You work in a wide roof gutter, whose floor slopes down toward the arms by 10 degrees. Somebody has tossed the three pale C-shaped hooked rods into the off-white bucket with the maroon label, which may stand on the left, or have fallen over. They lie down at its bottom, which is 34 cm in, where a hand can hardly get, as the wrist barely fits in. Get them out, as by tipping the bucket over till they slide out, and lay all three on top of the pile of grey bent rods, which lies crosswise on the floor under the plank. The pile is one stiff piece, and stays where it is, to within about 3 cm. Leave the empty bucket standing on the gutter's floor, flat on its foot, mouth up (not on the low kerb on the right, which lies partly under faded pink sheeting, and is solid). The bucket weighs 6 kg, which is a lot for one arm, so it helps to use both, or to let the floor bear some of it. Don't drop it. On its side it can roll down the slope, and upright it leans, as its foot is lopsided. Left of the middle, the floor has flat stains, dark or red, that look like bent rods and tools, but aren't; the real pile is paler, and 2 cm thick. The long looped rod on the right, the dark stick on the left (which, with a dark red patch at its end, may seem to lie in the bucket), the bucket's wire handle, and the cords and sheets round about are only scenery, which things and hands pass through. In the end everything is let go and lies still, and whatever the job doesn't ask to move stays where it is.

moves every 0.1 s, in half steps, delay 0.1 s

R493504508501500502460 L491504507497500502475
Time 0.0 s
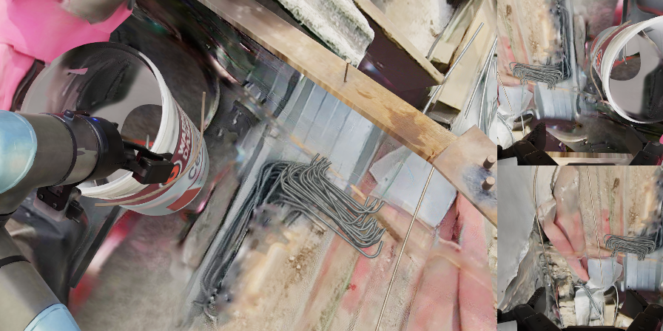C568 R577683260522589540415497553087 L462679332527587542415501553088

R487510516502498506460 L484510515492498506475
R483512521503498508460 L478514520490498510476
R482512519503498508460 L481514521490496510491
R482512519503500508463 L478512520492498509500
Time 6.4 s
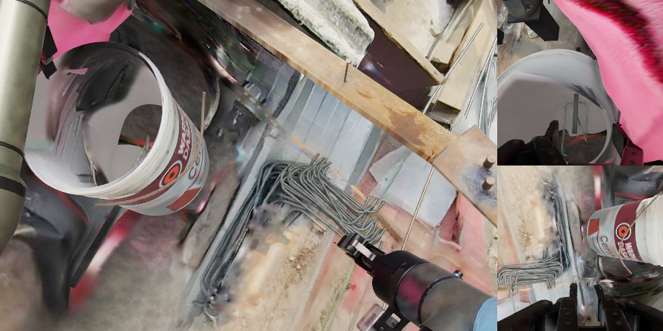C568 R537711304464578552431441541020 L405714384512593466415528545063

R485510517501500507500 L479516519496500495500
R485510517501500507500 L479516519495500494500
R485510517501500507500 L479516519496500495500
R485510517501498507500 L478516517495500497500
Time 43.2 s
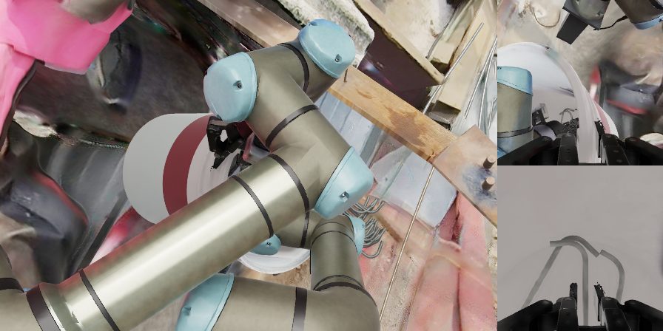C568 R460798354427568507433431473020 L488717339455588485412459523021

hold
R498500501500500500495
R498500501500500500495
R498502501500500500495
R498502501
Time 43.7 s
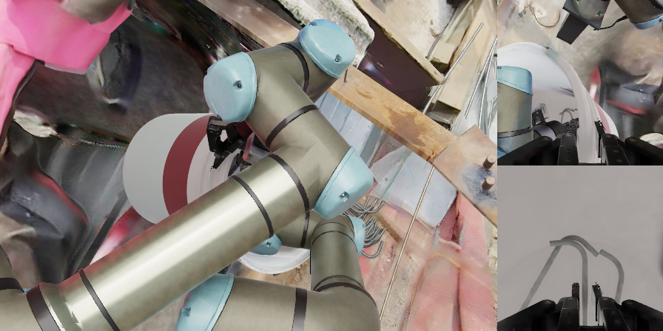C568 R460798354427568507433431473015 L488717339455588485412459523021

hold
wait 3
R500500500500500500485
R500500500500500500485
R500500500500500500485
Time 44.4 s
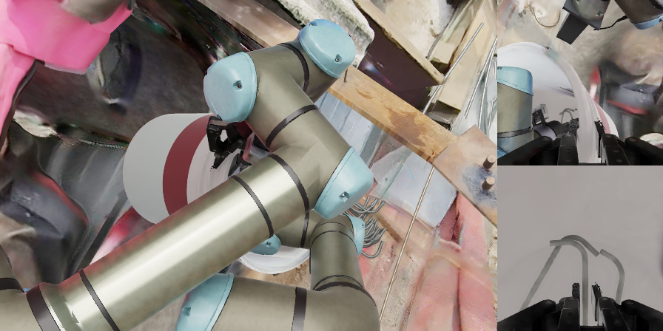C568 R460798354427568507433431473007 L488717339455588485412459523021

R500500500500500500494
R500500500500500500494
R502498499500500500494
R503496498
R506494495
R512486493
R520480489
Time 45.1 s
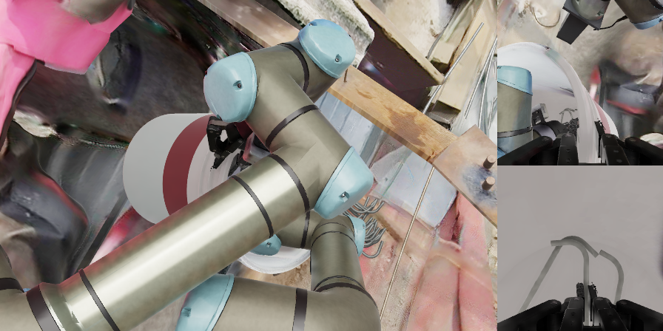C568 R461798353427568507433431473007 L488717339455588485412459523021

R527472486
R530468484
R534464481
R536464481
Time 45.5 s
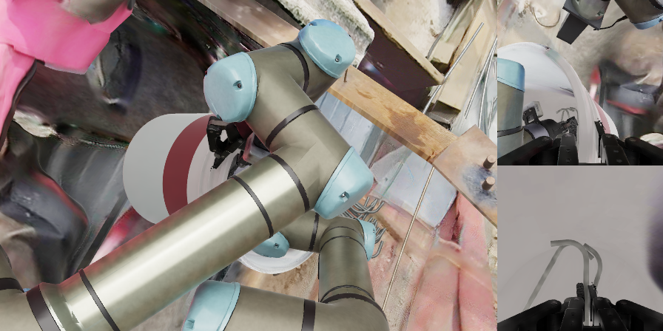C568 R465793351427568507433431473007 L488717339455588485412459523021

R526476487
R512488496
hold
hold
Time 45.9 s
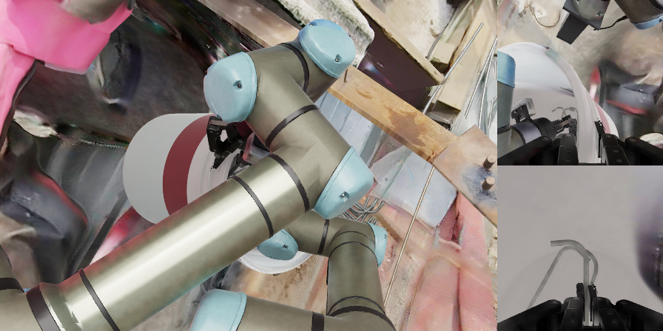C568 R469790349427568507433431473007 L488717339455588485412459523021

hold
R511480501502504499494
R521464501503508498494
R529454498505512496494
R531456494502512496494
R533458490500514497494
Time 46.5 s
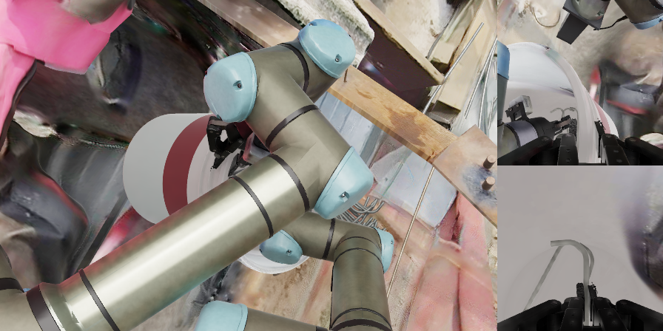C568 R473783349429570513430433476007 L488717339455588485412459523021

R536460487498514497494
R536464484498516497494
R536464484498516497494
R538466483498518497494
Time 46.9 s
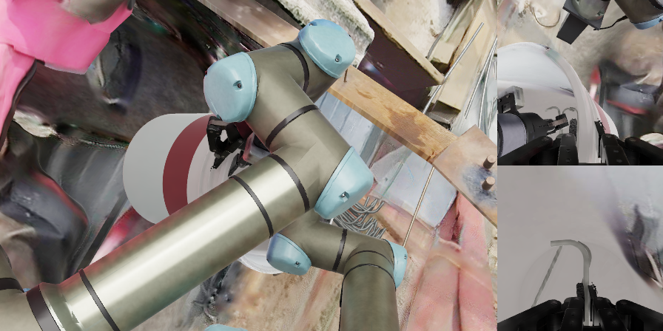C568 R479776346432571518427434482007 L488717339455588485412459523021

R539464482496518498494
R542466482496518498494
R542466482496518498494
R544468481496520498494
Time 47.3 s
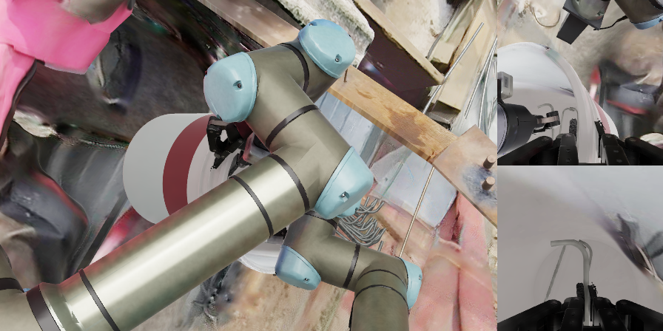C568 R487769343436573524424435494007 L488717339455588485412459523021

R542466479494522499494
R544466478496524501494
R545466477496524501494
R548470477498524501494
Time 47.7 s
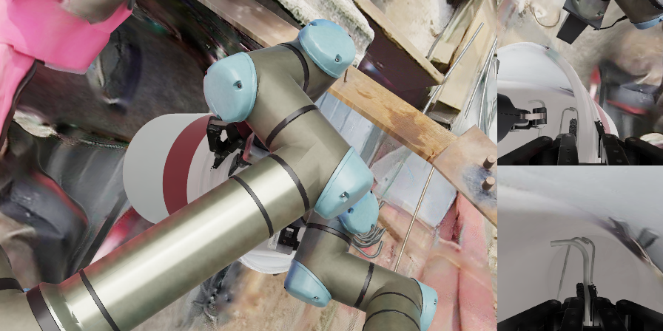C568 R495763339440573531424435507007 L488717339455588485412459523021

R547470478497524502494
R539476482497520502494
R530480486495518504494
R527486489497514502494
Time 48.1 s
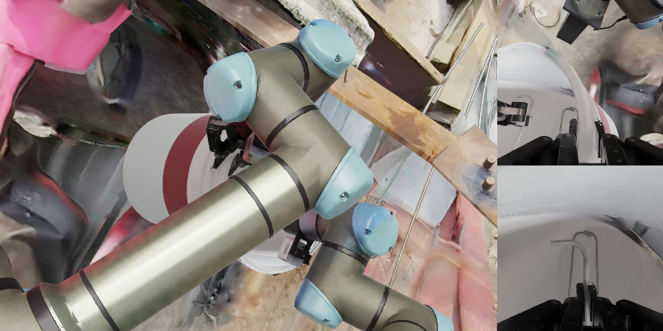C568 R502758336443573538427434518007 L488717339455588485412459523021

R523490490497512502494
R524490491498512504494
R525490493497514505494
R529488492495516507494
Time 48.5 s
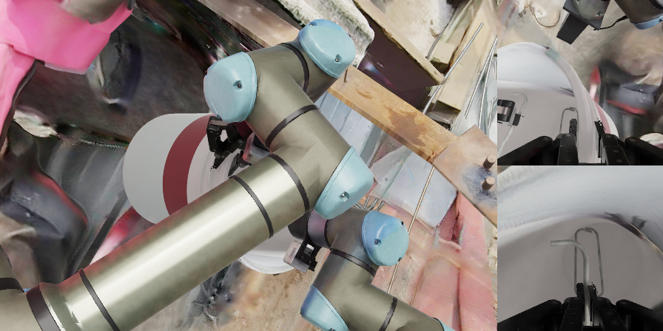C568 R507756334445573541430433525007 L488717339455588485412459523021

R521490494497512505494
R522494493495512507494
R525494496495514509494
R532494495493516511494
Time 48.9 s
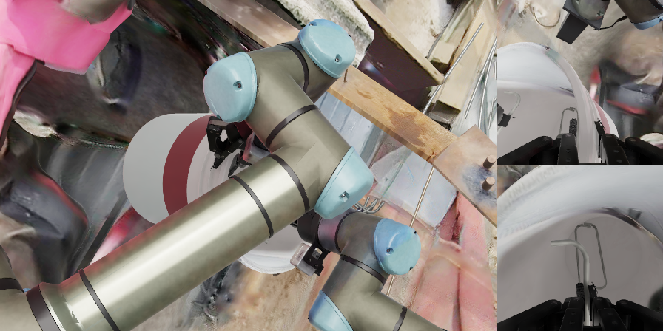C568 R511755333445572543436431533007 L488717339455588485412459523021

R523496494495512509494
R523496494493512508494
R526498494492514512494
R532496495490518513494
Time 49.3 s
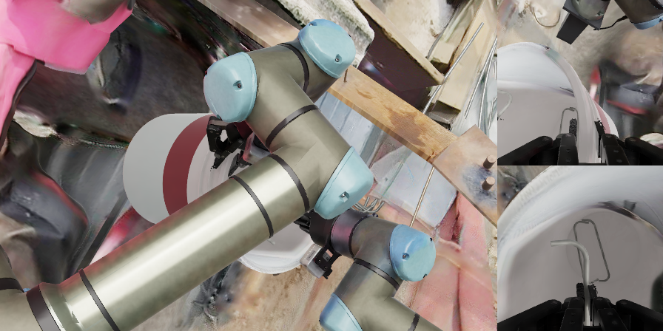C568 R516754332445570545443429541007 L488717339455588485412459523021

R526498497493514511494
R525498496492514512494
R528500496491514515494
R533500497490516516494
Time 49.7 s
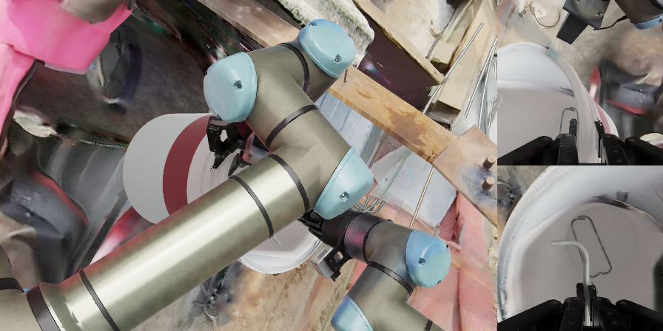C568 R521753331443568546454427550007 L488717339455588485412459523021

R526500497492512512494
R526500497492512512494
R526502497491514515494
R532504498490516516494
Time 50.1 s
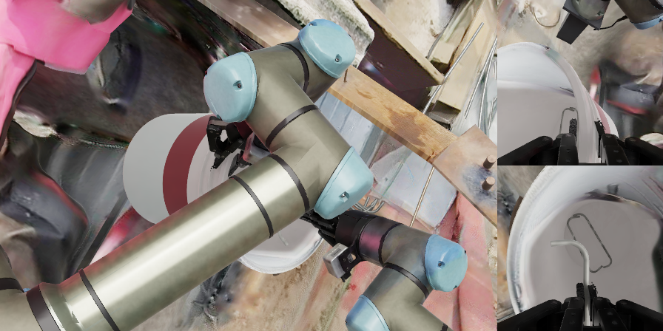C568 R526753331442566548464427558007 L488717339455588485412459523021

R526502497493512513494
R527502499491512515494
R529504498491514515494
R533506500488516517494
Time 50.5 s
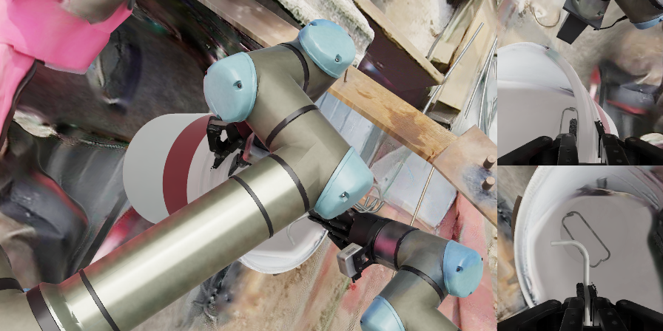C568 R531754330440563549476427565007 L488717339455588485412459523021

R526504497490512513494
R524504499490512513494
R527506499491514515494
R533508500488516517494
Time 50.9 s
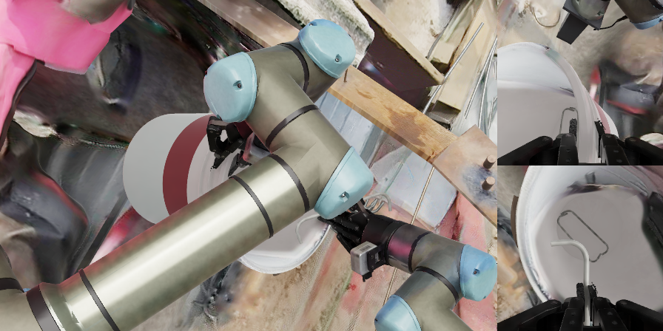C568 R536755330439561550488430571007 L488717339455588485412459523021

R527506499491512515494
R526508497490510513494
R527510499491512515494
R531512501488514517494
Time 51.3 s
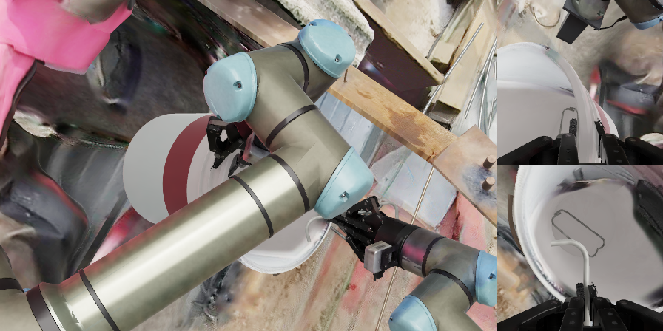C568 R541756330437558551500434575006 L488717339455588485412459523021

R526508500491512515494
R524510499490510513494
R526512500487510513494
R528516500486512514494
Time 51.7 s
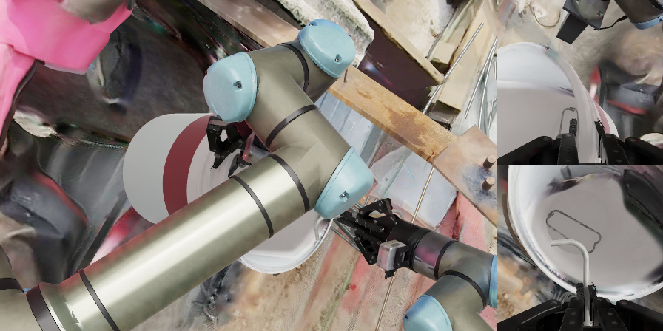C568 R546758330436556552512440579006 L488717339455588485412459523021

R523512500490508510494
R523514500490508510494
R524514501489508512494
R528518503486510514494
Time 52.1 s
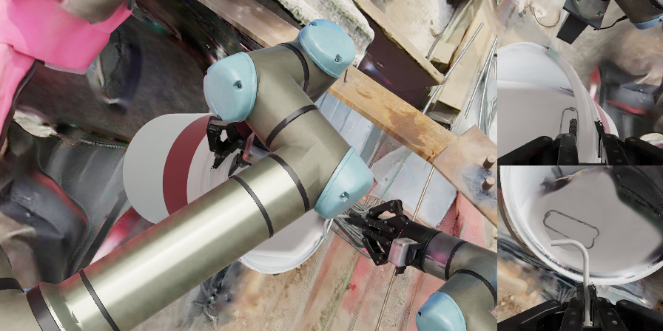C568 R550760330435555552519446582006 L488717339455588485412459523021

R521514501489508509494
R520516502489506509494
R520520502486506508494
R524524504485506510494
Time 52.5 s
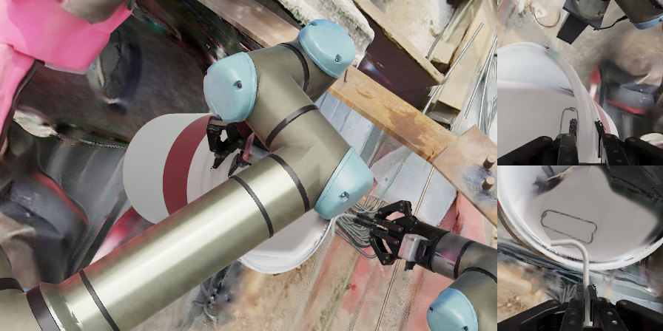C568 R554763330433555550527455585006 L488717339455588485412459523021

R520518502488506507494
R518520504488506507494
R517524505487506506494
R519528508483506508494
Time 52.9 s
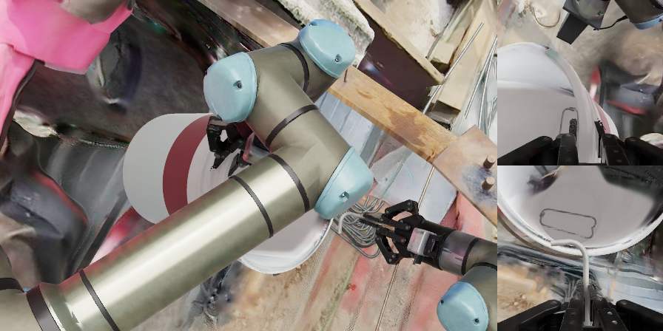C568 R558767331433556548532464587006 L488717339455588485412459523021

R512520506488504504494
R507522509487504506494
R503526510485504504494
R506532513481506505494
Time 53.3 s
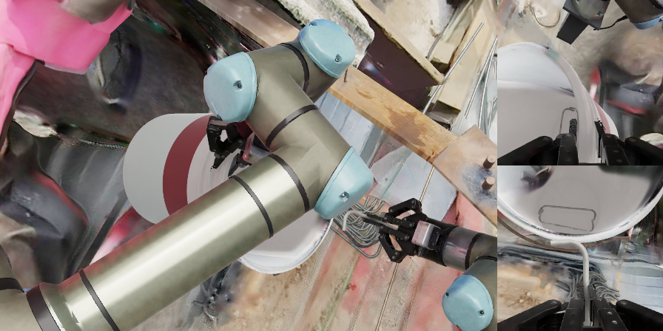C568 R560770332432558545535471589006 L488717339455588485412459523021

R503522508487504503494
R499522511487504503494
R493524513485504504494
R491530517481506505494
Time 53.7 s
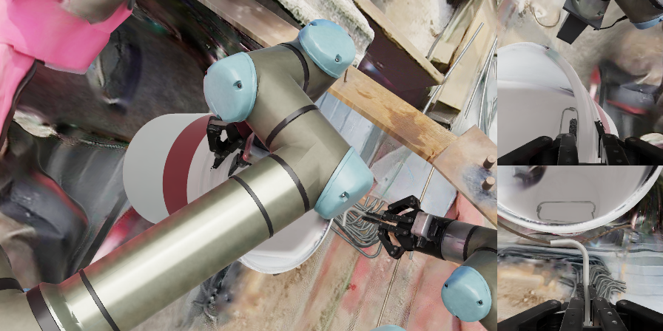C568 R560775335432561541539482590006 L488717339455588485412459523021

R493524513485504504494
R491522515486504501494
R490522516484504500494
R486526518483506501494
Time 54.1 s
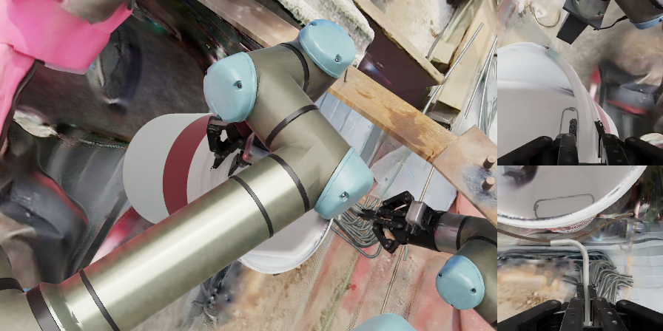C568 R558779337433564537542492590006 L488717339455588485412459523021

R486526518481506502494
R492518512488504502494
R489516512487502500494
R487518513486504498494
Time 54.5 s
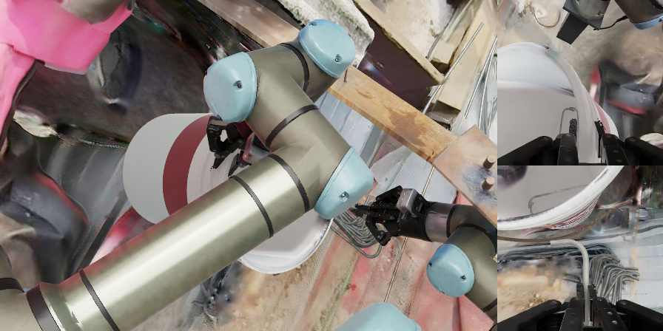C568 R557782340433567533544500590006 L488717339455588485412459523021

R482524516482506499494
R485524517483506498494
R487520516486504498494
R487520516485504497494
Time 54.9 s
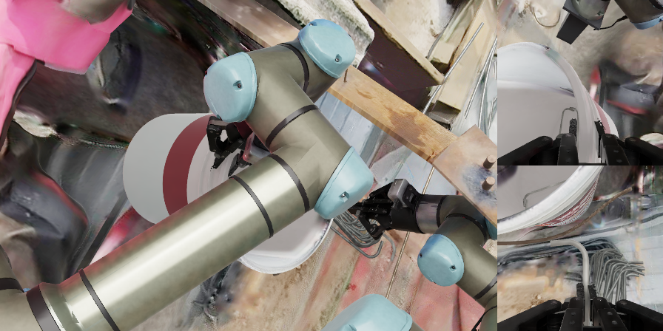C568 R554786343435571528547509588006 L488717339455588485412459523021

R484522515485504497494
R482524516483506495494
R484524518483506495494
R485520517485506497494
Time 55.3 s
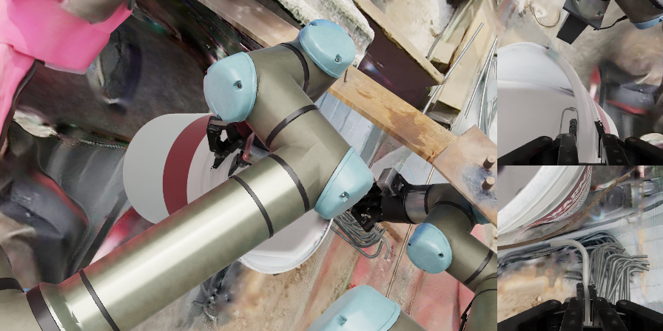C568 R551790346438575523551516585006 L488717339455588485412459523021

R485522517486504496494
R484524515485506494494
R484526515485506491494
R484524515484506492494
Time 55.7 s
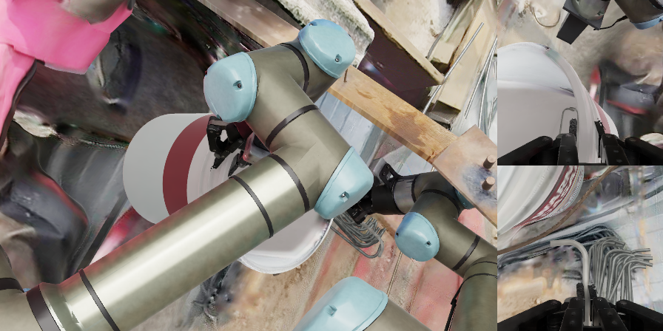C568 R548794349442579517554522581006 L488717339455588485412459523021

R484522515487504493494
R484524515487504493494
R486526514488504492494
R487528516488506492494
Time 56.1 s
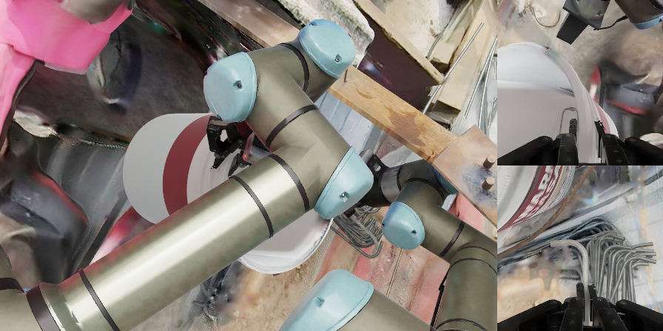C568 R545798352446583512558526578006 L488717339455588485412459523021

R488526514488506492494
R490520510492504493494
R493520508495502494494
R495522507
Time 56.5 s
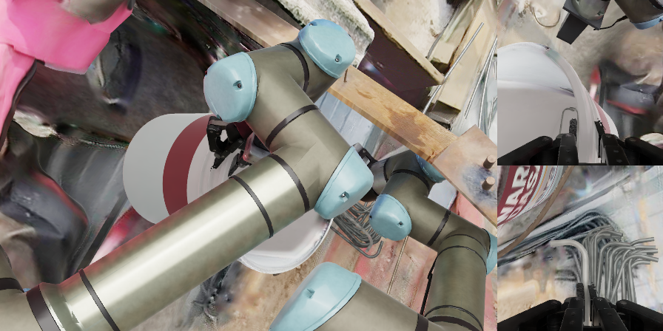C568 R544801354451586509561527575006 L488717339455588485412459523021

R495524507496500495494
R497520505
R497518505498500497494
R498518504498502497494
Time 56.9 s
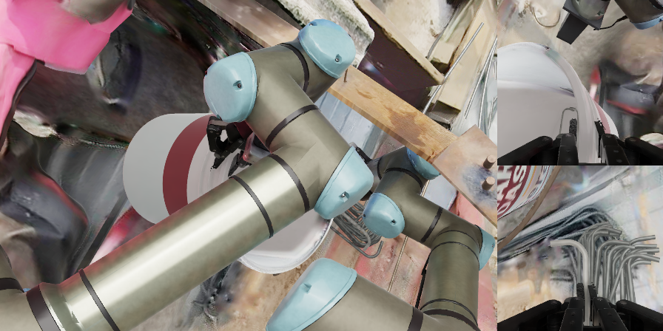C568 R543805355452588508562527574006 L488717339455588485412459523021

R497516505
R498514504
R498514504
R500512503
